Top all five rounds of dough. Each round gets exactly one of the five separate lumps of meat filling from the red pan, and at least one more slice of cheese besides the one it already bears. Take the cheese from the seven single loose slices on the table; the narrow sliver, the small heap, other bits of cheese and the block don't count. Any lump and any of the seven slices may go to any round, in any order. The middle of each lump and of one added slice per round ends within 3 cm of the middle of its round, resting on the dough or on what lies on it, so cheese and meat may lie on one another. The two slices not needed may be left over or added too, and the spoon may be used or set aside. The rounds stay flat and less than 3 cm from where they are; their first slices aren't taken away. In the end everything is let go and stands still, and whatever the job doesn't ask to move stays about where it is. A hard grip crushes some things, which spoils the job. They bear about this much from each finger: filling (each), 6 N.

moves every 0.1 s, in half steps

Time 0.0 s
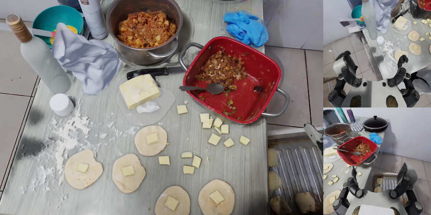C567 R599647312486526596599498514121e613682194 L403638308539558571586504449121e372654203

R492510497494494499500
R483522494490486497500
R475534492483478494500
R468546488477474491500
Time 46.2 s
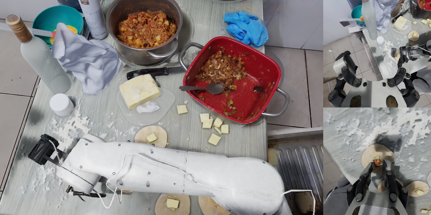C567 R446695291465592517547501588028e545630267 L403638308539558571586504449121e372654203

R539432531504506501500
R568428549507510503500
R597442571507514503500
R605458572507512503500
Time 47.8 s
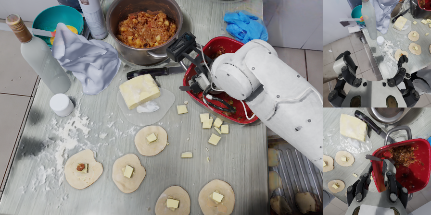C567 R528668347471586543573491568028e594621260 L403638308539558571586504449121e372654203

R614528575506514501500
R614540575506514501500
R607550568504514501500
R600552564504514501500
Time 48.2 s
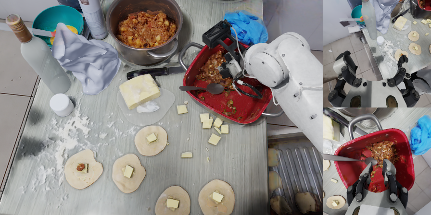C567 R550675362474583549578488561028e596626259 L403638308539558571586504449121e372654203

R582548553502510500500e487536510
R569540543500508500500e480532513
R543528530
R532520524
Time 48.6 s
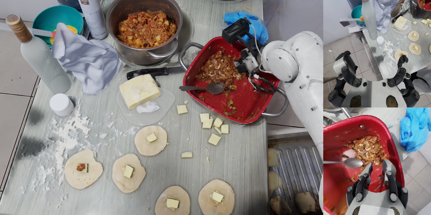C567 R563682370476583551581488558028e593631261 L403638308539558571586504449121e372654203

R514508514
R503504506
hold
hold
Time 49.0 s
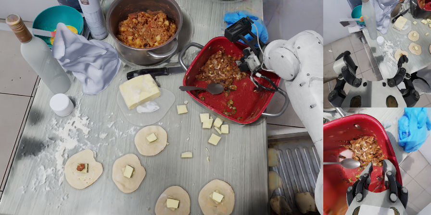C567 R564683371476583551581488557028e591631262 L403638308539558571586504449121e372654203

hold
R498520498500506500500
R500540498498512502500
R499554496498510502500
R501552496498510502500
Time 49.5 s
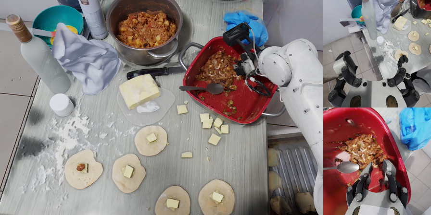C567 R564690371479583552585490551028e592634262 L403638308539558571586504449121e372654203

R501540496
R500528498
R500512500500500500495
R500504500500500500495
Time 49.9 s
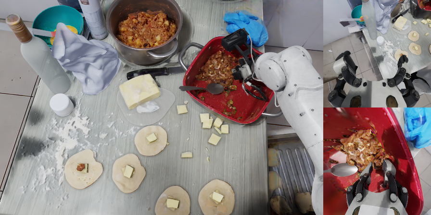C567 R564695370479583552586490550026e592636262 L403638308539558571586504449121e372654203

R500500500500500500495
R500500500500500500495
R500500500500500500495
R500500500500500500495
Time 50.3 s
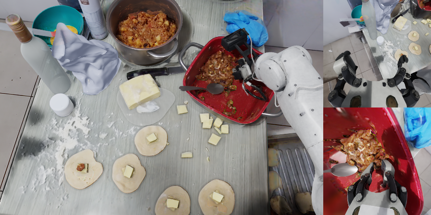C567 R564695370479583552586490550020e592636262 L403638308539558571586504449121e372654203

R500500500500500500495
hold
hold
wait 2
R502488498
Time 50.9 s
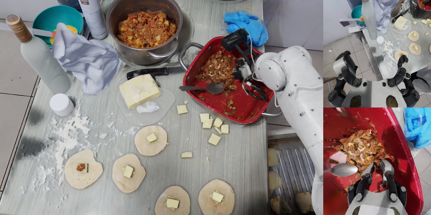C567 R564695370479583552586490550017e593636261 L403638308539558571586504449121e372654203

R503474495
R505450493
R507432493
R506452497
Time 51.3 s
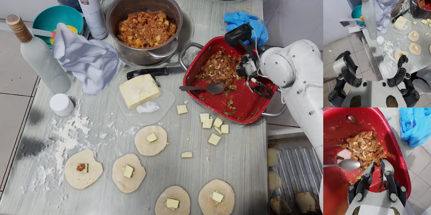C567 R565687369479583551586490550017e594633261 L403638308539558571586504449121e372654203

R502480500
hold
hold
hold
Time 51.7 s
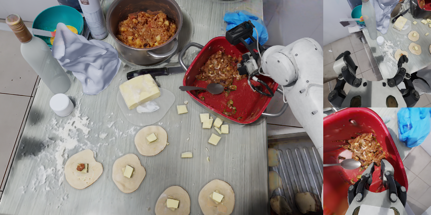C567 R565686369479583552586490550017e595632260 L403638308539558571586504449121e372654203

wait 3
R481488482
R463476465
R435458445500494500500
R424448432498492500500
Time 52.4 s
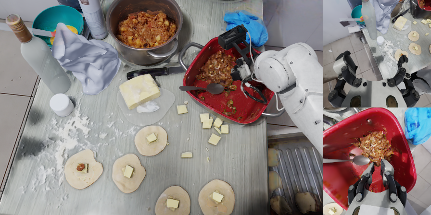C567 R557681360479584550586491551017e600630257 L403638308539558571586504449121e372654203

R415446425498492500500
R412448422498492500500
R409458418498490500500
R409466418498492500500
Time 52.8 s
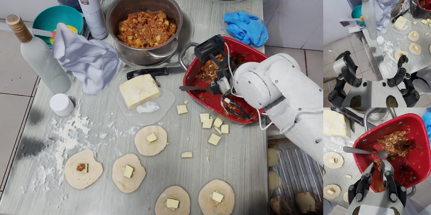C567 R539672344477585547584493554017e602627255 L403638308539558571586504449121e372654203

R407484416496492501500e496498503
R405494415498490500500e489500508
R402510411498490500500
R404520411496492499500
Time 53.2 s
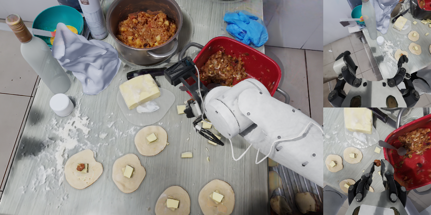C567 R521671327475586545582494557017e600626256 L403638308539558571586504449121e372654203

R407528412494490499500
R407532414496490501500
R409536414496492501500
R407538412496490499500
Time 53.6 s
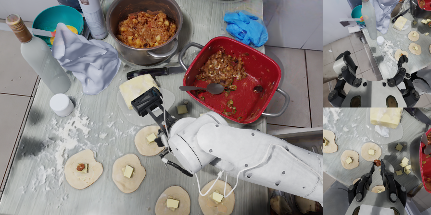C567 R502677310473587541579496561017e593627261 L403638308539558571586504449121e372654203

R409540414496490499500
R409540414496492501500
R416544421496492501500
R423548426496492499500e436514521
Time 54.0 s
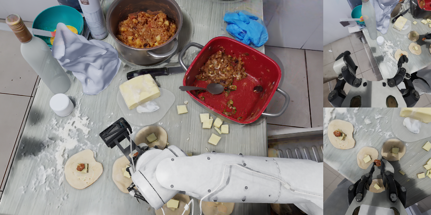C567 R485686293471588537576498565017e582630266 L403638308539558571586504449121e372654203

R448556449496494499500e454522515
R467560466498494500500
R486552484
R492542489
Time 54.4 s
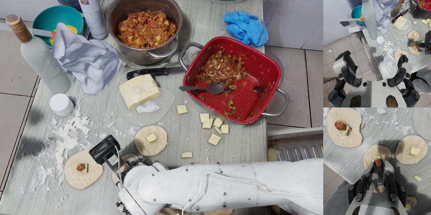C567 R479696288470589535575499567017e576635268 L403638308539558571586504449121e372654203

R498522498
R498508498
hold
hold
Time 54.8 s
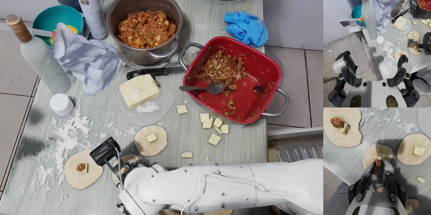C567 R479698287470589535574499567017e576637268 L403638308539558571586504449121e372654203

R498500502500500500512
R498500502500500500512
R498500500500500500508
hold
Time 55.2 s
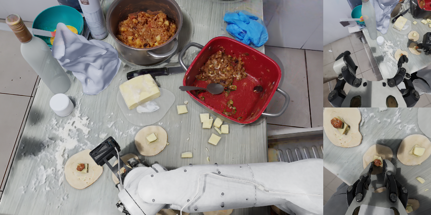C567 R479698287470589535575499567028e575636268 L403638308539558571586504449121e372654203

hold
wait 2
R503474504
R507450507
R532430538504504501500
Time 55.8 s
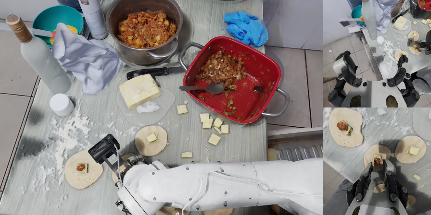C567 R480692289470589535574499567028e577633267 L403638308539558571586504449121e372654203

R558424564504508501500
R579434588506512501500
R587448599506512501500
R593458600504512499500
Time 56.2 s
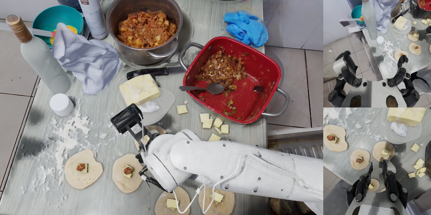C567 R495680305472588539578497562028e588627263 L403638308539558571586504449121e372654203

R593458600504514499500
R593458600506512499500
R595460601506512501500
R595468601504512501500
